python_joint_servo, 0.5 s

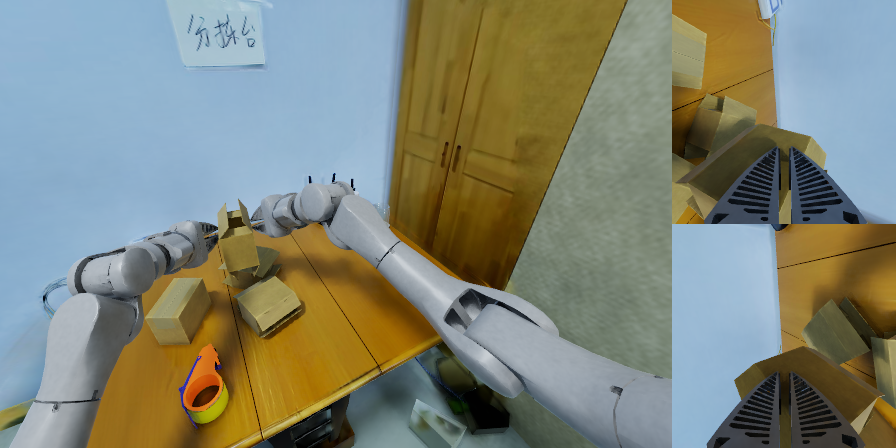R joints -4 1 -45 -76 130 9 -48, 705 253 261, 59 65 -49, -49 -20 -85, 11. L joints 54 22 -12 -124 -120 -10 54, 659 356 258, 92 0 -38, 38 15 91, 12. Base. Camera 48 24 652, 85 0 -52, 0 -100 -1
right.servo_j([-0.078, 0.024, -0.781, -1.330, 2.275, 0.162, -0.842])
right.gripper.move(0.011)
left.servo_j([0.940, 0.381, -0.205, -2.170, -2.086, -0.179, 0.939])
left.gripper.move(0.012)
base.move(0.000, 0.000, 0.000)

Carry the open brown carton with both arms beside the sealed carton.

base.move(0.008, 0.020, 0.048)
